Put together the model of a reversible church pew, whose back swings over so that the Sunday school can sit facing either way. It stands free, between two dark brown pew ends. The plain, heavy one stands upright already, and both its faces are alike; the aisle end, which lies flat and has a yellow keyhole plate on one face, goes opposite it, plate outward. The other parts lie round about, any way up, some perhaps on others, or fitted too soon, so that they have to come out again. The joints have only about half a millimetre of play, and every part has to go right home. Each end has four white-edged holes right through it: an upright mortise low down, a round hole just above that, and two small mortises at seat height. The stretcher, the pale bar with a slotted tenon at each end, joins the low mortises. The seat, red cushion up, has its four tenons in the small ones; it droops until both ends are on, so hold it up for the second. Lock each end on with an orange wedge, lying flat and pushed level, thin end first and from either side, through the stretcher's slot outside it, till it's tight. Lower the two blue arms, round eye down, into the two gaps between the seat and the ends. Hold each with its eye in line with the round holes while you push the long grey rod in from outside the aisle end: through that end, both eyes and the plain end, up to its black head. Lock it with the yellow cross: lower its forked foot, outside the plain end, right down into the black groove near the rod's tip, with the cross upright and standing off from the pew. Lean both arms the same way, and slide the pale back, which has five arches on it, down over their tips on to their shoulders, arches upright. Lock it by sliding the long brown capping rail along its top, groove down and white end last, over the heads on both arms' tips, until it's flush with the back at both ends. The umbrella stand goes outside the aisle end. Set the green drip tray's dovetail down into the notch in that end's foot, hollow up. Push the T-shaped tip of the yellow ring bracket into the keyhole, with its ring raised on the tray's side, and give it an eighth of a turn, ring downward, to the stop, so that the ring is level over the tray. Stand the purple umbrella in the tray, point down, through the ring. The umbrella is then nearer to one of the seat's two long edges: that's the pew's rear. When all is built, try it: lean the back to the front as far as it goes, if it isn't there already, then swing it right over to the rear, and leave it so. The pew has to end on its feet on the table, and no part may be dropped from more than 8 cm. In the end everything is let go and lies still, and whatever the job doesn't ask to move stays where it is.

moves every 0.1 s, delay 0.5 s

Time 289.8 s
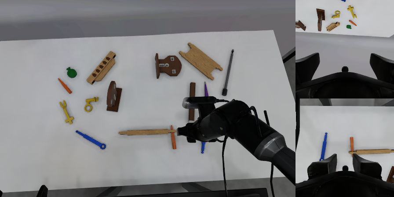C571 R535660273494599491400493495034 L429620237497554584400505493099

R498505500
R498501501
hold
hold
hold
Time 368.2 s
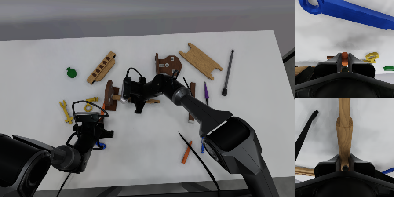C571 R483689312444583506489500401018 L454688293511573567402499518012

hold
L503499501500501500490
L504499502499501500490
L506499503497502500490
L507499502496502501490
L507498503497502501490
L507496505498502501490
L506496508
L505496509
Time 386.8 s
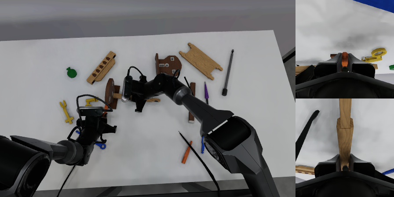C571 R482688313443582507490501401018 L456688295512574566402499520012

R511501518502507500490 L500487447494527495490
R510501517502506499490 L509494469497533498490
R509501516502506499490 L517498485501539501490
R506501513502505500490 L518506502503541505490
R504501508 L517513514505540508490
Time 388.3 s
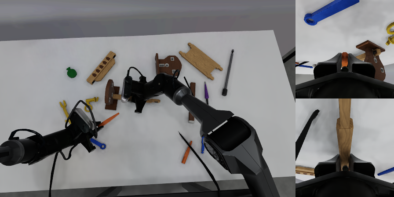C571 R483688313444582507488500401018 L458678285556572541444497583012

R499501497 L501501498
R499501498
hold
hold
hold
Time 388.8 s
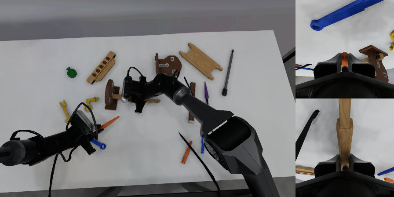C571 R483688313444582507488500401018 L457680282556574538445499583012

hold
L494496488496487498490
L487493477493475496490
L482495473492466497490
L479497479493463499490
L483501498497466502490
L488504514500470505490
L496506536505474506490
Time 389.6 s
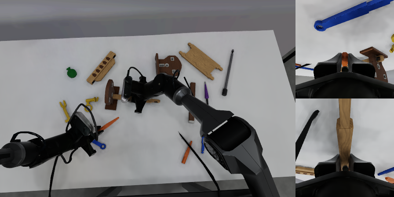C571 R483688313443582507488500401018 L457680279554574539439503579012

L502510549507477506490
L508510556509481505490
L512508556510484504490
L511504546509489502490
L509501539507493501490
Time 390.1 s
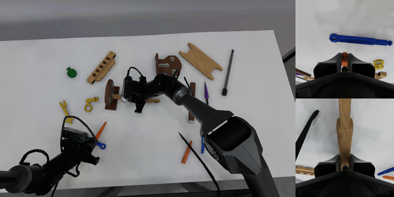C571 R483688313443582507488500401018 L451683272529581551408508539012

L505497526505497501490
L503496517504499500490
L502497509
L502497507
L502496507
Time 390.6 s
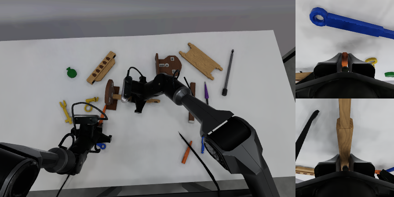C571 R483688313443582507488500401018 L453689288512579560402500520012

L502496507
L502497506
L501497505
L500498503
hold
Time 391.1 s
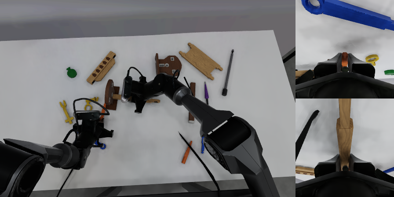C571 R483688313443582507488500401018 L454689292511578562402499518012

hold
hold
L502499502
L505499503499500500490
L506499504
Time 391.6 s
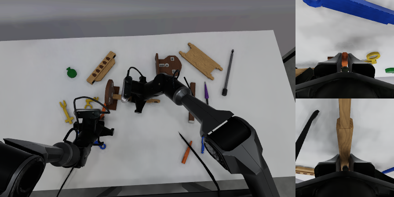C571 R483688313443582507488500401018 L454688294511577563402499519012

L507500503
L506499506
L505499508
L504500508
L503500508
L502500509
L501500510
L500500508
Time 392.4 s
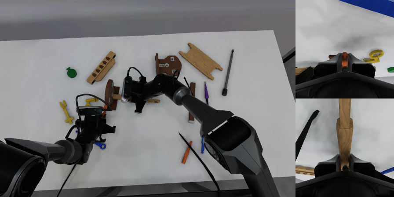C571 R483688313443582507488500401018 L456688296511577563402499519012

L500500505
L500500502
L500500501
L499500501
L500500506
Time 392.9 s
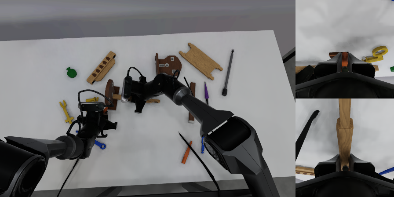C571 R483688313443582507488500401018 L457688300511578562402499519012

L501499509
L501499511
L500500507
L500500507
L500500508
L500500509
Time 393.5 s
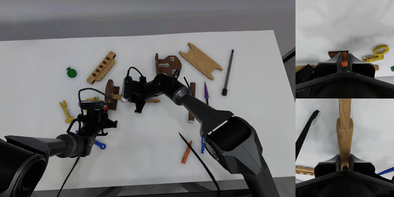C571 R483688313443582507488500401018 L457688301511578562402499519012

L501499509
L501499507
L500500506
R500499498 L500500504
R500500497 L500500504
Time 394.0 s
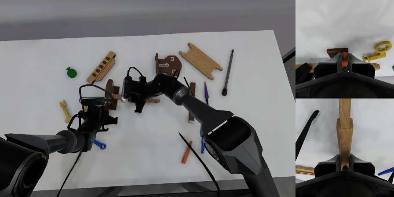C571 R483688313443582507488500401018 L458688304511578562402499519012

R500500497 L500500504
R500500497 L500499504
R500500497 L500499503
R500500497 L500500503
R500500497 L500500502
R499500497
R499500497
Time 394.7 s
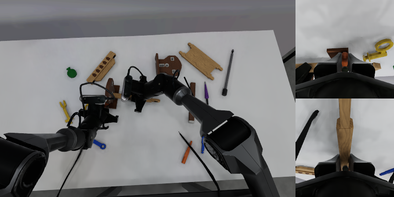C571 R483688314443582508486501401018 L458688305511578561402499519012

R499500497
R499500497
R499500497 L500499501501500500514
R499500497 L500499501501500500514
R499500497 L499499501501500500510
R500500503 L498500498
R501500505 L499499499
R501500504 L500499498
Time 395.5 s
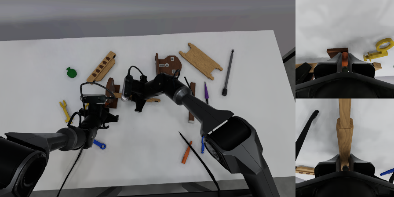C571 R483688314443582508487501401018 L458688306511578562402499519014

R501500504501502500514
R501500504501502500514
R501500504501502500510
R504500507
R505500508501503500500
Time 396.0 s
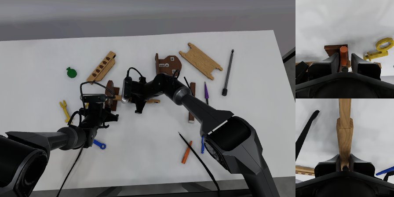C571 R483688312443582505490499400018 L458688306511578562402499519024

R505500507
R505500507
R503500505
R502500503
hold
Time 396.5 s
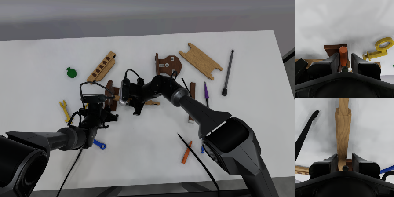C571 R481688311443582504492499400031 L458688306511577563402499519024

hold
hold
R509487498 L498488490
R517475497 L496477480
R525467503495512497500 L491465468495500499500
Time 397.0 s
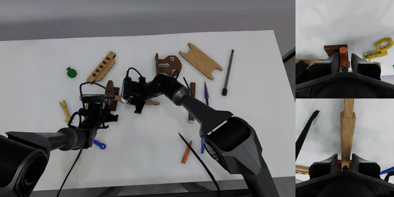C571 R482688312443582506489500401031 L458688306511577563402499519024

R529465509491523495500 L488459462491500497500
R531474514488533493500 L480455457488499496500
R533483516487537492500 L473455455486498496500
R534492519488539493500 L467454455487496498500
R534496521489540494500 L465454457488495499500
R532497525492541495500 L460454462489492501500
R531497527495542496500 L457453465489490503500
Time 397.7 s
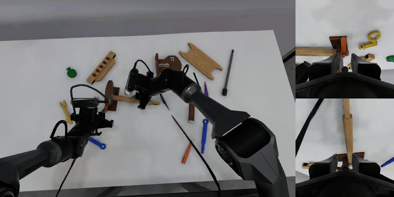C571 R491676316449585513468495405031 L454672295513579559402503518024

R529502528497542497500 L455450474490488503500
R528507529498542498500 L452446482491486504500
R522517529499540500500 L449446491496483504500
R519528527499538500500 L447446497500481503500
R512524517499525499500 L451460496503481502500
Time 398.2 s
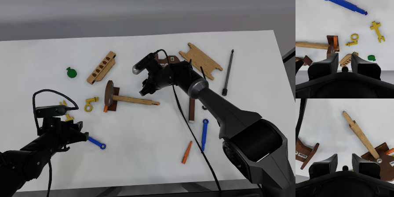C571 R504674325468591525421488440031 L440651278511587549401507509024

R507516508500512499500 L456474493504482502500
R502508501500503498500 L472487494502488501500
R500504500 L486493497501494500500
R499504499 L495496499
R499504499 L498496500
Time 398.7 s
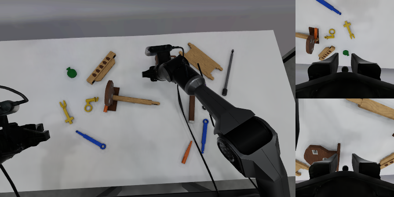C571 R512678336486592537401488491031 L419629274495588547401503485024

R499504499 L499496501
R500504500 L499497501
R499502500 L499497501
L500498501
hold
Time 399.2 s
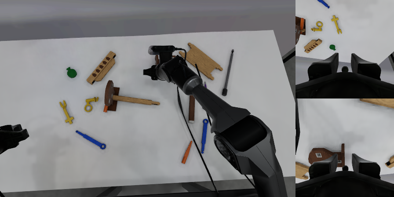C571 R514679337488592538401489494031 L412627272490587548403502476024

hold
hold
hold
hold
R501507502
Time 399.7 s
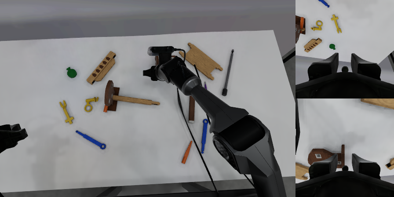C571 R513680337488592538401490493031 L412626272490587548403502475024

R501513504
R502516504
R502515505
R502508505
R501505507
R501505508
R501506508
R501507507
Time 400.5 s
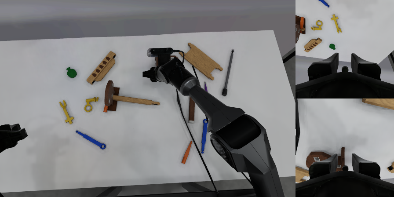C571 R513684337489592536401490493031 L412626272490587548403502475024

R501508507
R502505506
R502502505
R502500505
R502499505
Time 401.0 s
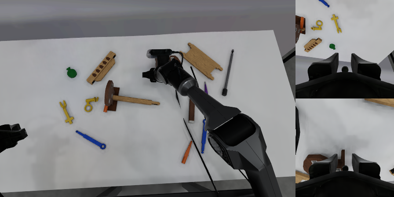C571 R513688338489592536401490493031 L412626272490587548403502475024

R502499504501500500470
R502499504500500500470
R502499503500500500484
R502500501500500500493
R501500500500500500493
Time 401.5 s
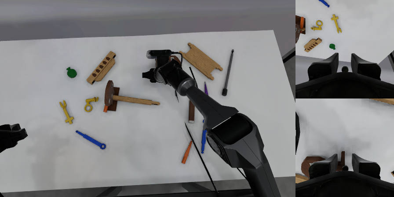C571 R512689339489592536401490494031 L412626272490587548403502475024

R501500499500500500493
hold
hold
hold
hold
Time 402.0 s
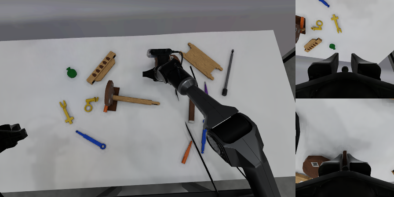C571 R513689340489592537401490493009 L412626272490587548403502475024

R501486498499502501493
R501472497498503503493
R504459482492514510493
R504448469488523518493
R501451457484530523493
R499458450481533524493
R494466448479533524493
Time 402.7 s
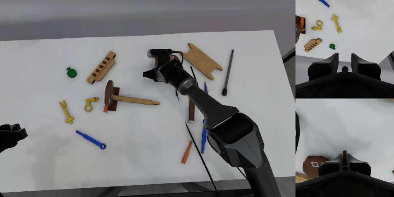C571 R514689339489592536401491494009 L412626272490587548403502475024

R490471447477533523493
R484474449477532522493
R480476451476532522493
R474478454475532521493
R470479456473531521493
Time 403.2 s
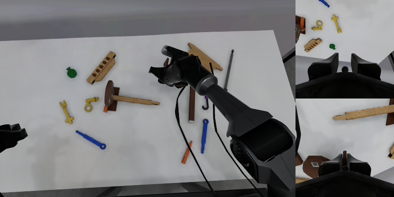C571 R517672324479595523409472530009 L412626272490587548403502475024

R463480459472530521493
R457481460470529520493
R450482461468527520493
R445483462466526519493
R446486462468522516493
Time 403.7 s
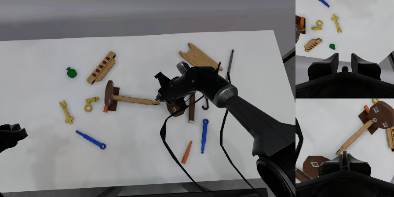C571 R512663303458591505447471580009 L412626272490587548403502475024

R449490462469518514493
R466495472478511509493
R481498482486505505493
R492499492493502502493 L505488498505509508500
R495499495495501501493 L510477497510519516500
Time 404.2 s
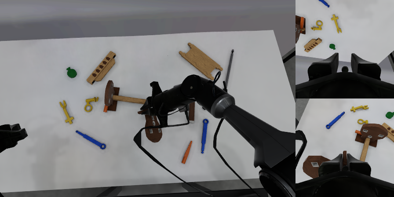C571 R494657288437577492487499599009 L412626272490587548403502475024

R495499495495501501493 L518476493512528522500
R495499495496500501493 L524481490513533525500
R496499496497500502493 L529490488511534525500
R496498497 L531495488511535525500
R497498499 L532498488510535524500
